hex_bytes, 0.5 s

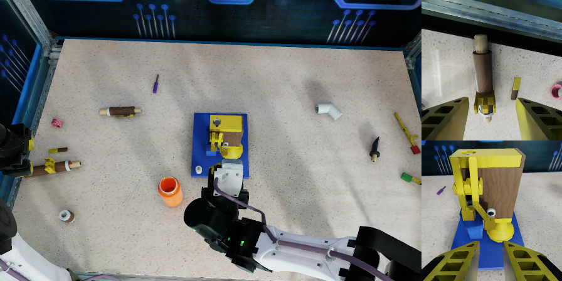R 37 715 264, 4 31 95, 100 1 -4, 22. L -445 750 303, 1 100 5, -16 -5 99, 48. Camera 826, 1 90 43, 100 -1 0

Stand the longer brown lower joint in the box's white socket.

800800800800800800C4B7FD8018037FF7F58097CD
